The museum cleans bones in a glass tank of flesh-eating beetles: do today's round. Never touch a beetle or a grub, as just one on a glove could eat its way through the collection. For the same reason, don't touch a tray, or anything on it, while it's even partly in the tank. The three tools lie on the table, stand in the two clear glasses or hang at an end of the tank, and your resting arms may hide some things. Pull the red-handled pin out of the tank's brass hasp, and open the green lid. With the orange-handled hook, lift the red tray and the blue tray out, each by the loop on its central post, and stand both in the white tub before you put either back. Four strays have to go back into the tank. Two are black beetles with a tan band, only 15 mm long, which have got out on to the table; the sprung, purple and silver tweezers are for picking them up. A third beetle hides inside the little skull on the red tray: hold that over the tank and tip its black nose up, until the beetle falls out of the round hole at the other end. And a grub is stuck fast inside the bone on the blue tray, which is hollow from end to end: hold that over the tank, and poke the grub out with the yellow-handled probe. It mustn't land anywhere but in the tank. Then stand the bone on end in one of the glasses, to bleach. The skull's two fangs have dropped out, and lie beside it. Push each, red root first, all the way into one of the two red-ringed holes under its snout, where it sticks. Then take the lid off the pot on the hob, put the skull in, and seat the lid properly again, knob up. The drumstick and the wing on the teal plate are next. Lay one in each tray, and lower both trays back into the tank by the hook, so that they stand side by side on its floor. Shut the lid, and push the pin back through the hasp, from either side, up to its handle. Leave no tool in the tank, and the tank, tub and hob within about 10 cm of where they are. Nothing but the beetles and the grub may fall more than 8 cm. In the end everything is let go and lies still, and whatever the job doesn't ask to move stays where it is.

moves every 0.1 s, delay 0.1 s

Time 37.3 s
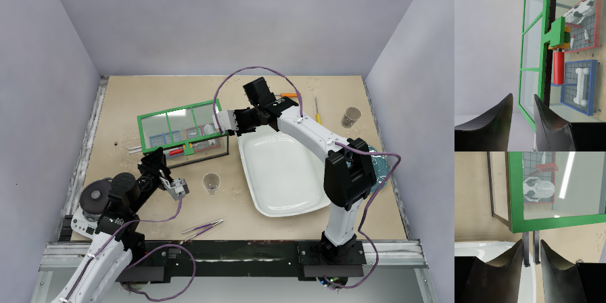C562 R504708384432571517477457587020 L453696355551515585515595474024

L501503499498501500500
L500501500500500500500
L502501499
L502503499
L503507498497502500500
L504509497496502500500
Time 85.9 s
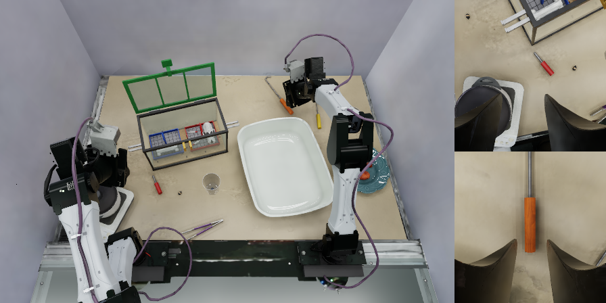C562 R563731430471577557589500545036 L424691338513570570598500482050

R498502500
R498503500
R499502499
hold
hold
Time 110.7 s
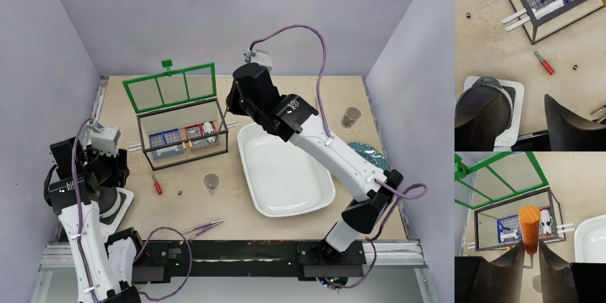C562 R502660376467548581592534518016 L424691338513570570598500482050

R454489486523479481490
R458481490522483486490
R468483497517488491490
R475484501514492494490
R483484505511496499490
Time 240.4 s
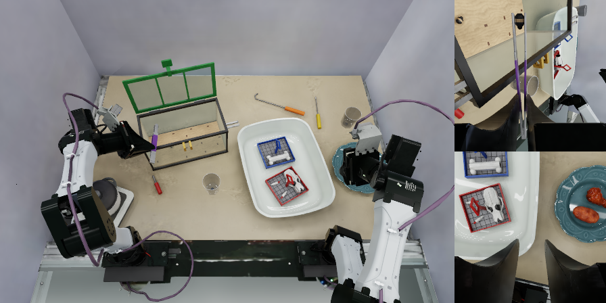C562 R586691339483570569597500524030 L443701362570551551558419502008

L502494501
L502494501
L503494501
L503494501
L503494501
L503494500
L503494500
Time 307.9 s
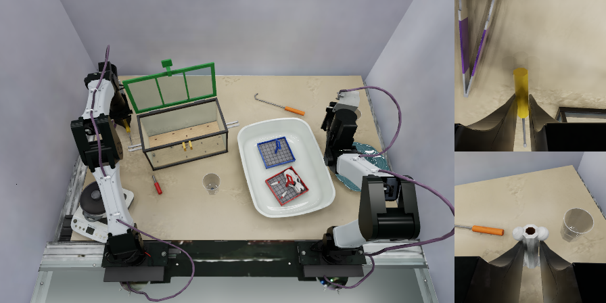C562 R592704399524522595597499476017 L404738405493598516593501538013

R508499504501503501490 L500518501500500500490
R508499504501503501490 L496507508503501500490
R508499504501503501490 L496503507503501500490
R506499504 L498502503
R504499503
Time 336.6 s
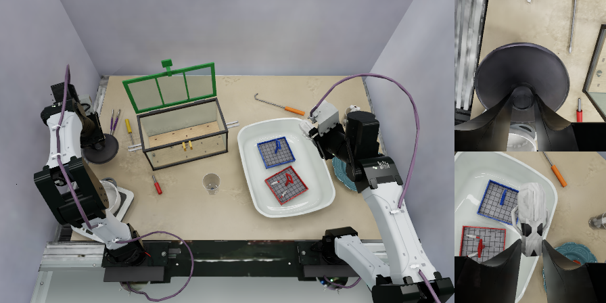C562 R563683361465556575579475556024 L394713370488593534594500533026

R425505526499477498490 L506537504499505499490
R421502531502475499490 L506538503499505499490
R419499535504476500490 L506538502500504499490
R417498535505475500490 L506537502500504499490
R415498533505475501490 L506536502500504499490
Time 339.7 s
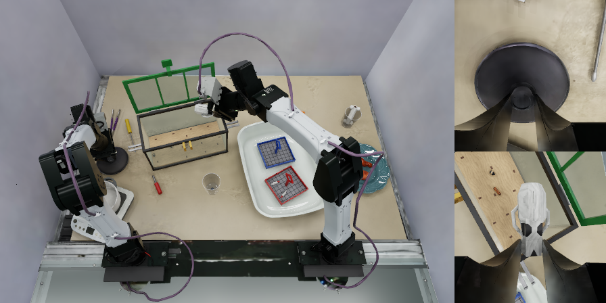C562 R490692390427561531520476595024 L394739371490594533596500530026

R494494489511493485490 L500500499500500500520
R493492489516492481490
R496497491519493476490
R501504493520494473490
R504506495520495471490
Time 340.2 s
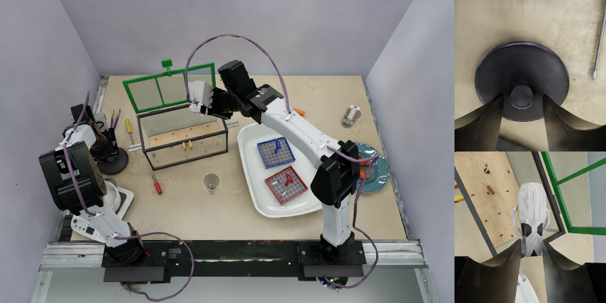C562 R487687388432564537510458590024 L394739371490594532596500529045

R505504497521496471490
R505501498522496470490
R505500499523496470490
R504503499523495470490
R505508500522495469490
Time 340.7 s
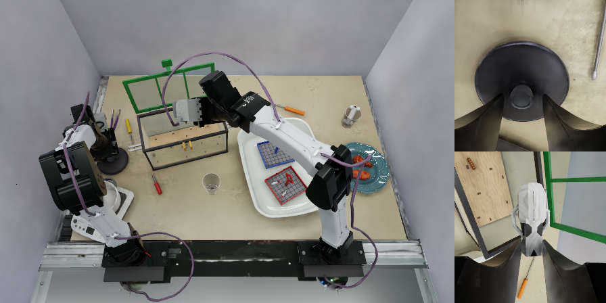C562 R486685386448569551490436576024 L394739371490594532596500529045

R504503500521494470490
R503498501519493470490
R502498501517491471490
R500497501515489471490
R500496499514488471490
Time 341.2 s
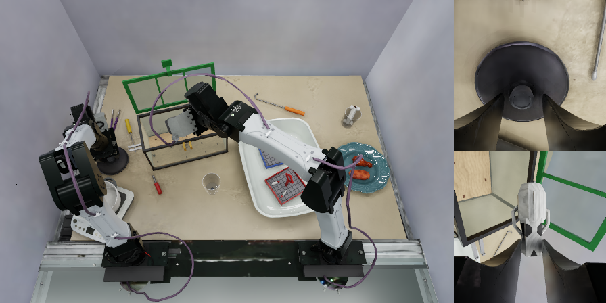C562 R485683387461568563465426558024 L394739371490594533596500529045

R499496498513487470490
R498497496513487469490
R498499496513487469490
R498499496512487469490
R498499496512487470490
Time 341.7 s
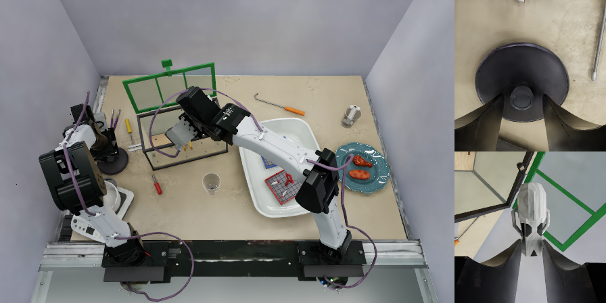C562 R483680387469566568439431539024 L394739371490594533596500529045

R497497498511490475490
R497496499510492480490
R498498498507495486490
R498500498505497490490
R501509499501500493490
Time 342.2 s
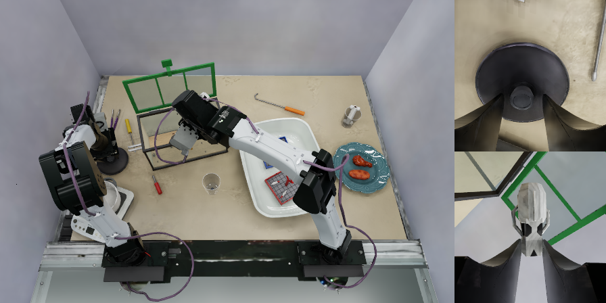C562 R482679388474564572423441525024 L394739371490594533596500529045

R503519500499501494490
R503519500498501495490
R502519499498501495490
R502516499499501495490
R501514498499501495490
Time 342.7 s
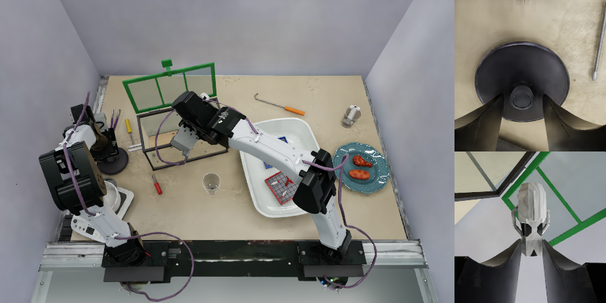C562 R481680388474565572422442524024 L394739371490594533596500529045

R502514498499501495490
R502514498499501495490
R502514498499501495490
R503514498499501495490
R503514499499501495490
R503514499499501495490
R503513498499501495490
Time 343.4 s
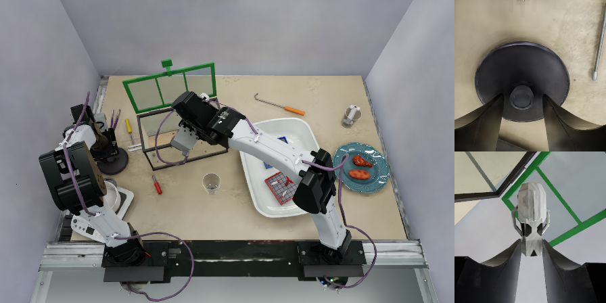C562 R481680388474565572422442524024 L394739371490594533596500529045

R502513498499501495490
R503513498499501495490
R508516497496504496490
R514519495493507497490
R517506494492511509490
R517492492491513519490
R518493493488517528490
R519495492485519533490
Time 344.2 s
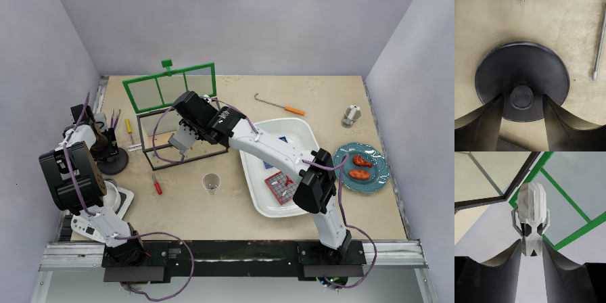C562 R483682388474566570431437534024 L394739371490594533596500529045

R517498492482520536490
R513502493480520537490
R507514495474518534490
R503524495469516531490
R501524494465513530490
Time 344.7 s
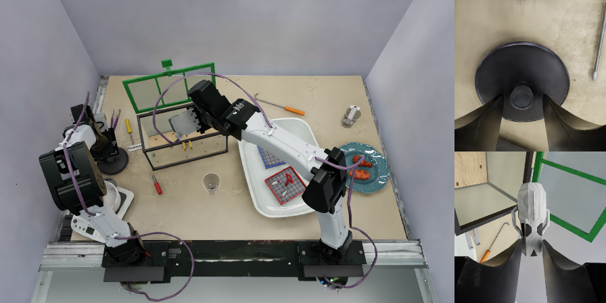C562 R489683388463568563469427561024 L394739371490594533596500529045

R500521492463511529490
R499522490462509528490
R499524486461508527490
R497528485463506523490
R495530484466505521490
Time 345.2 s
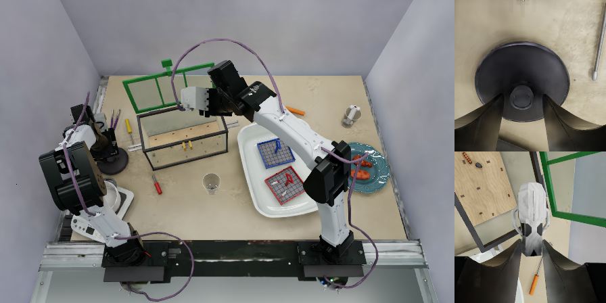C562 R491687391446572544505450586024 L394739371490594533596500529045

R493526484473502516490
R493521484478501512490
R492515488485500508490
R491512492491499505490
R493512494494498503490
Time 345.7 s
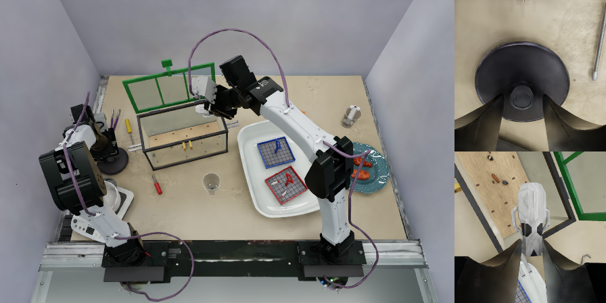C562 R491691389435570531516474595024 L394739371490594533596500529045

R495512495495498501490
R497513494495498500490
R498514494495499499490
R499514495495499499490
R499514495495499499490
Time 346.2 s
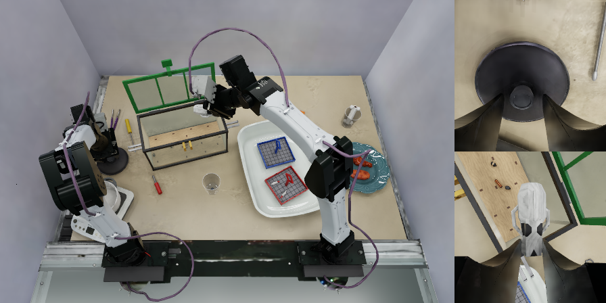C562 R490691389434569530517475595024 L394739371490594533596500529045

R499514495495499499490
R499513495495499499490
R499514495495499499490
R499513495496499499490
R499513495496499499490
R499513495496499499490
R499513495495499499490
R500513495495499499490
R500512495496499499490
R500511495496499498490
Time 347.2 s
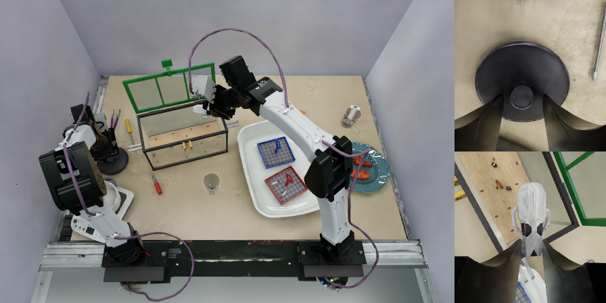C562 R489691389433569529517476596024 L394739371490594533596500529045

R500511495496499498490
R500509496497499499490
R500508495497499499490
R500508495497499499490
R500508495497499499490
R496492483500503501490 L500486500
R492477470503508504490 L500472500502500501500
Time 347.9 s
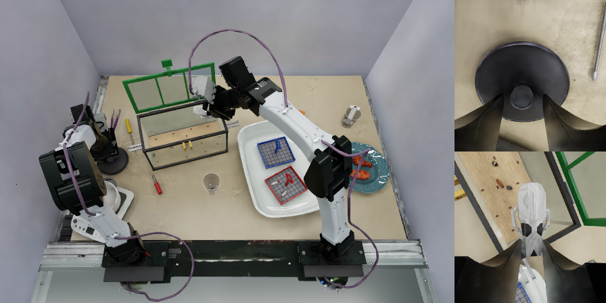C562 R489692389433569529517477596024 L394739371490594533596500529045

R487476454503517505490 L503454498502502501500
R479469443504525507490 L503440499503503500500
R473469437505533509490 L512441486502509499500
R474478438503540509490 L522450469500516498500
R477496441500546506490 L532456450499525497500
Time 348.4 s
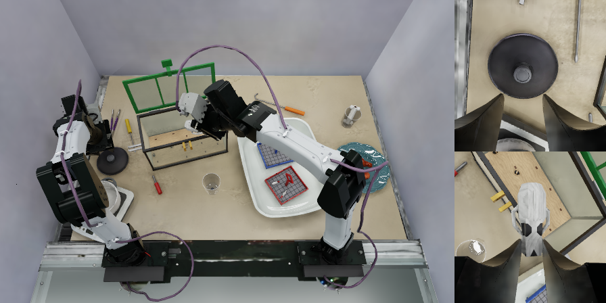C562 R482689368437567540534478591024 L395723370490592538596500527045

R479508444499549503490 L538456443499531497500
R485520447500549502490 L539451444501535498500
R489532450500549500490 L538446448504536499500
R495550457501545498490 L535455454503534499500
R499559462503541498490 L532460460502531498500
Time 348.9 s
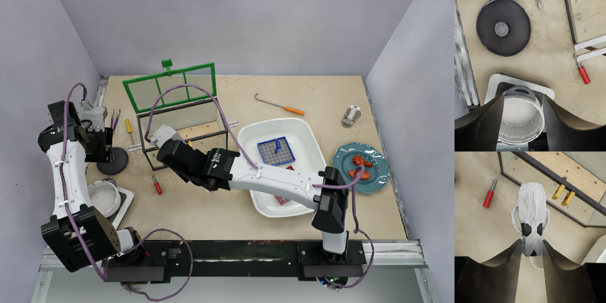C562 R468695342457567561571483569024 L407701351502589546600501494045

R504560472505534498490 L525471471501524498500
R506555478506529498490 L520481479499519497500
R508544488507522498490 L513490488498513497500
R510538494507517498490 L509494495498509497500
R510528498507512498490 L503496501499505498500
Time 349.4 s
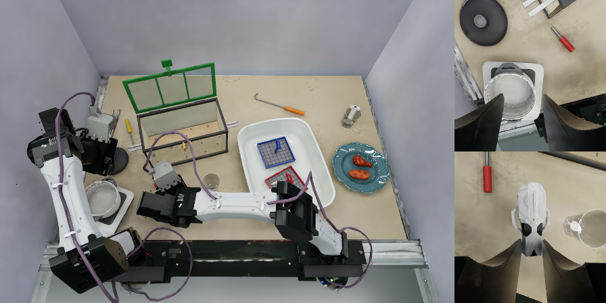C562 R465720329480569569589482543024 L414692341512588546596502472045

R510523499507508497490 L499497504499503499500
R510524499507505496490 L499496506
R509527499507504496490 L499496506
R509528500507503495490 L500496506
R508528501507502495490 L500497506
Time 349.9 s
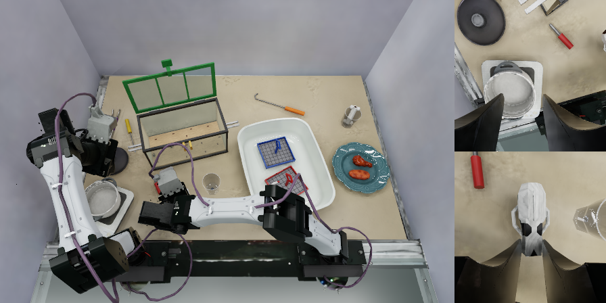C562 R465729328485569571592484536024 L414692341513588546595502470045

R507525501507501495490 L500497506
R507522501507501496490 L500497505
R506516502505501497490 L500497505
R505512503503501498490 L500497506
R506507503503501497490 L500497506
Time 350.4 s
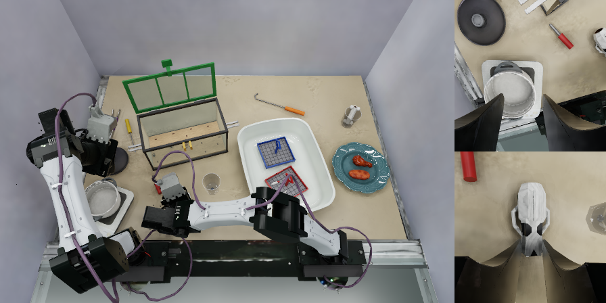C562 R465737328485569571592484535024 L414692341513588546595502470045

R507506503503501496490 L500497505
R510506502503501495490 L500497505
R510507501503501494490 L500497505
R511507501503501494490 L500497505
R511507501503501494490 L500497505
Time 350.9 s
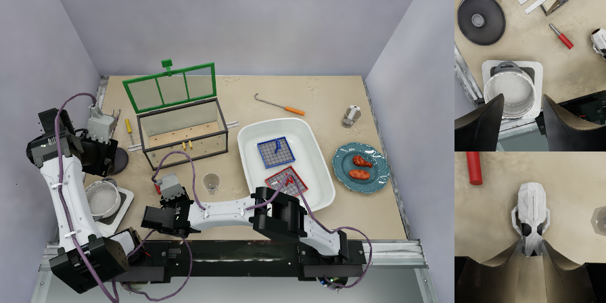C562 R464738328483568571593486535024 L414692341513588546595502470045

R511506502503501494490 L500498505
R511506502503501494490 L501499503
R511506502503501494490 L502499502
R511506501503501494490 L502499501
R511506501503501494490
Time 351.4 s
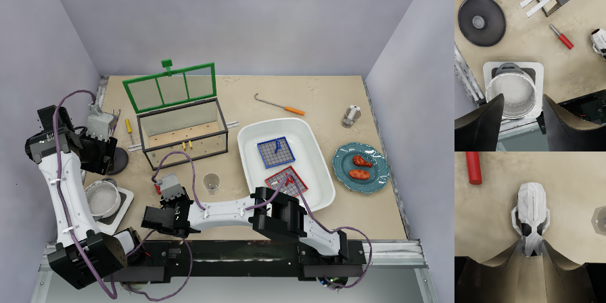C562 R464738328483568571593486535024 L413692342514588545595501469045

R511505502503501494490
R511505502503501494490
R511505502503501494490
R521508505506502489490
R530510509509503485490
R520508505505502490490
R508507499501500496490
R504507497499500497490
R505507497499500497490
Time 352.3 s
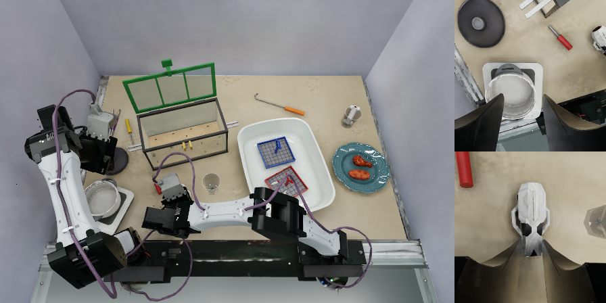C562 R465738330486566574593483533024 L414692342515588545595500468045

R505507497499500497490
R505507497499500497490
R505507497499500497490
R505507497499500497490
R505506497499500497490
R504506497499499497490
R504506497499499497490
R505506497499499497490
R504506497499499497490
R505506497499499497490
R504506497499499497490
R504506497499499497522
R504506497499499497522
R504506497499499497521
R504503498
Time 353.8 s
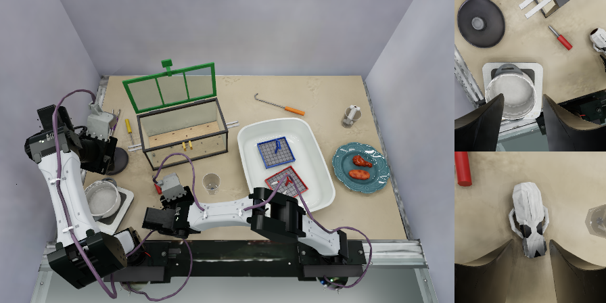C562 R466739329487566574593482533043 L414692342515588545595500468045

R503498498
R503498498
R503498498
R503498498
R503498498
R503498499
R503498498
R503498498
R503498498
R503498498
R503498499
R503498499
R502498498
R503498499
R502498499
R503498499
R499473493500499502500
R495447488500498505500
R500432484500497505500
R501417484500497507500
R514422492500493506500 L508509497498496500500
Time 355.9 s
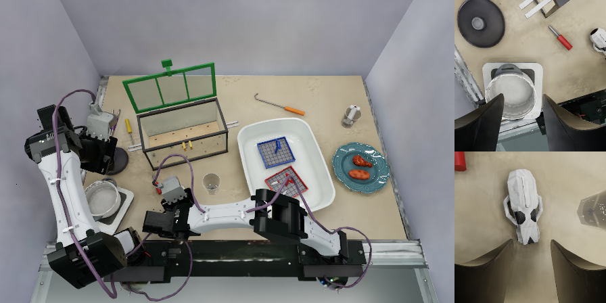C562 R468735326488568572591478536045 L414692342515588545595500468045

R529438500498489501500 L516518494497492500500
R549456504496480495500 L527528490495486500500
R557467507494473492500 L532534487493480501500
R561468510493466492500 L532534488494475502500
R558463510492462494500 L531534490494471502500
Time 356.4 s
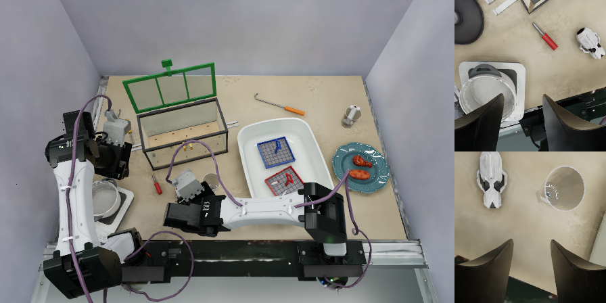C562 R487719323481574565582475552045 L424698339514591540596497473045

R557466508491458493500 L529536491494469502500
R558471506490456491500 L529537492494467502500
R552485508490455490500 L529537493495467503500
R550495509490455488500 L530537493495466503500
R541509511489455488492 L530537493495466503500
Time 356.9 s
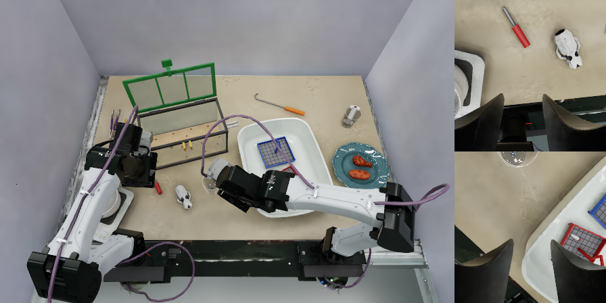C562 R514710328469585543551477583045 L441710333506595532600495497045

R534518512488455488492 L531539493495466503500
R528524515488455489489 L533541492495466504500
R524526517488455491494 L535542491495465504500
R519523523490456493491 L534540491495467503500
R515517527492457496494 L531537490495469502500
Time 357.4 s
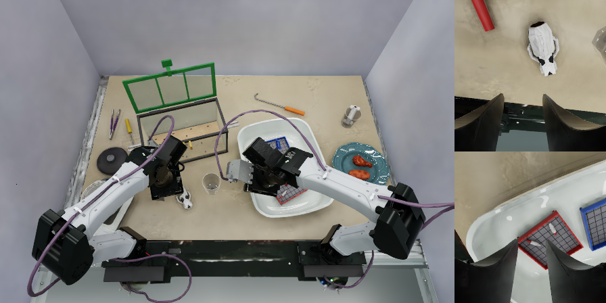C562 R531719335473595514509488599032 L458723328497598519597498526045

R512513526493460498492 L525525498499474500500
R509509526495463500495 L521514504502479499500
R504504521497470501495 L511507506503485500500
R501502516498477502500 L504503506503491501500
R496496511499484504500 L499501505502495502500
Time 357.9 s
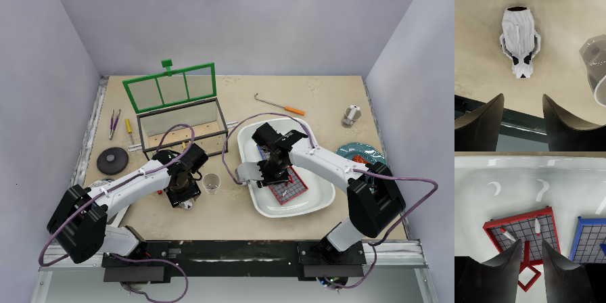C562 R539728343481598494472500596023 L468730327494599514588499548045

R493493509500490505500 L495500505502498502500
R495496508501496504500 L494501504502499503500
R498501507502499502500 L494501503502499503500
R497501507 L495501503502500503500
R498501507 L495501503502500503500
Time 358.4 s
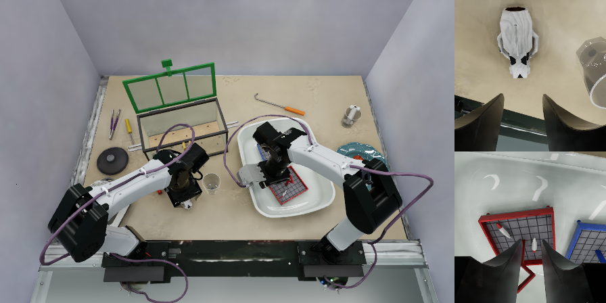C562 R540729343483598491463502593023 L468730327494599514587498550045

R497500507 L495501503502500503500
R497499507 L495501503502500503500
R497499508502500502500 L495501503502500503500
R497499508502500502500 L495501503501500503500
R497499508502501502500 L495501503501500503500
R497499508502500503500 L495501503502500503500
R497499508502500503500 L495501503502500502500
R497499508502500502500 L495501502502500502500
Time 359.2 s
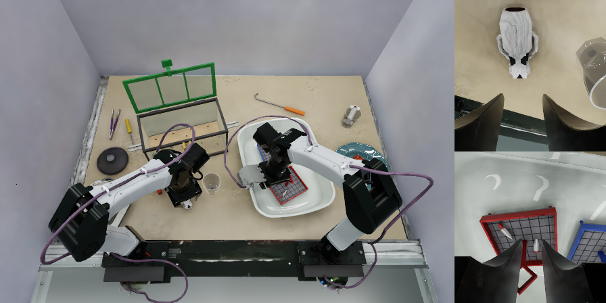C562 R541729343483598491463503593023 L469730327494599514587498550045

R497499508502500502500 L494501502502500502500
R496498508502500503500 L494501502502500503500
R496499508502500503500 L494501502502500503500
R496499508502500503500 L486513502502499506500
R496499508502500503500 L478525501503499509500
R497499508502500502500 L477534501503498509500
R497498508 L477540500502498509500
R497498507 L482534503502498507500
R497498506 L487528505503499505500
R497498507 L496515507503499501500
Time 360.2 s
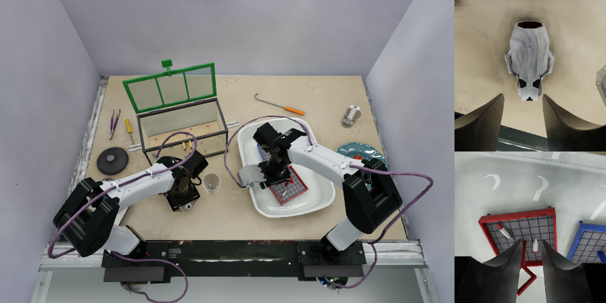C562 R540729343483598491463502593023 L465740327490599513586502551045

R497498506 L503504506502500498500
R497498506 L502501504
R497498506 L499501502
R497498506 L498501502
R497498507 L497501502
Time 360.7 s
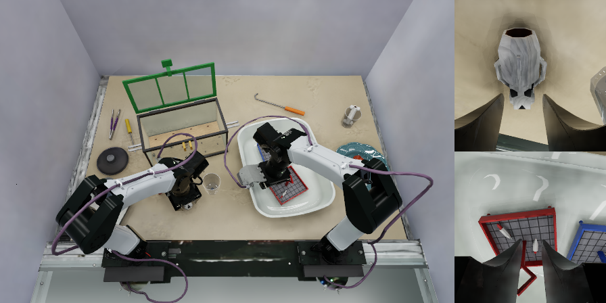C562 R540730343483598491463502593023 L467741328492599515586499551045

R497498506 L497501502
R497498505 L497501502
R497498505 L496501502
R497498504 L496501502
R497498504 L496501502
R497497504 L496501502
R497497504 L496501502
R497498504 L497501501
